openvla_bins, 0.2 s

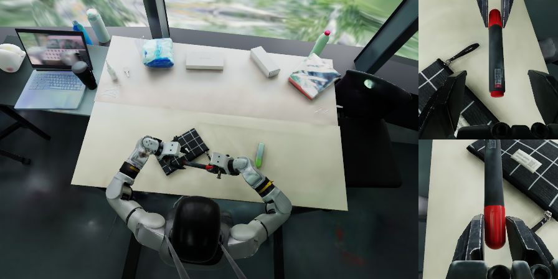R 4 115 1015, -75 12 65, 19 -90 38, 19. L -94 84 992, 79 38 48, -20 90 -39, 56. Camera 1065, 2 -38 -92

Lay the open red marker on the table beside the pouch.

128 128 128 128 128 128 0 134 131 133 128 128 128 157
